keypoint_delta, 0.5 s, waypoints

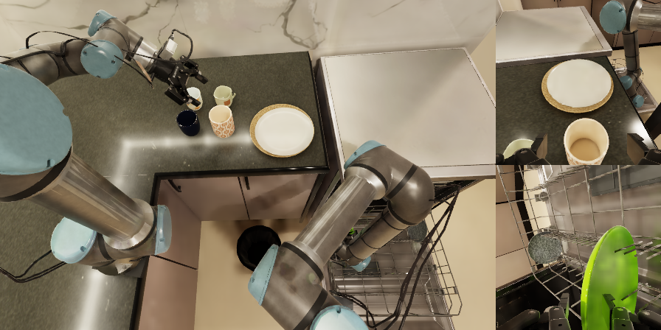R 398 1273 257, 79 53 31, -60 78 19, 40. L -185 617 562, 69 72 -12, -17 0 -98, 87. Camera 1662, -6 89 44, 100 7 0

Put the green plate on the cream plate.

R501501499476531508524468493 L500500500499500496501500504
